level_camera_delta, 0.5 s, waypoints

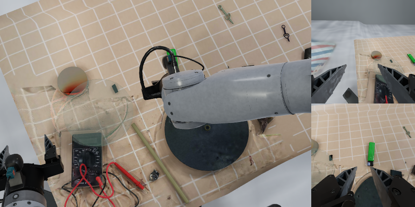R 32 978 330, -9 90 43, 97 -2 24, 33. L -264 879 157, -22 57 79, 96 -2 28, 78. Camera 1052, 0 96 27, 100 0 0

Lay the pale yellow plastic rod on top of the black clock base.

R468519330496457501499
